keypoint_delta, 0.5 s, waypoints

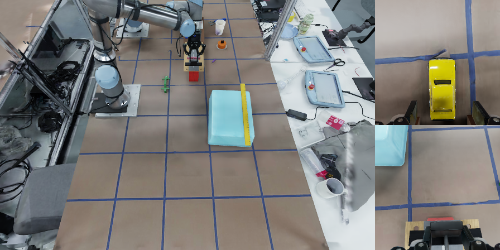R 30 837 935, -2 91 -41, -100 -1 2, 40. L 43 918 1543, 0 100 0, 100 0 -6, 70. Camera 997, -1 87 49, 100 1 0

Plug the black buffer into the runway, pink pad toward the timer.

R501527528463463443542465441 L500500500504500500495500500
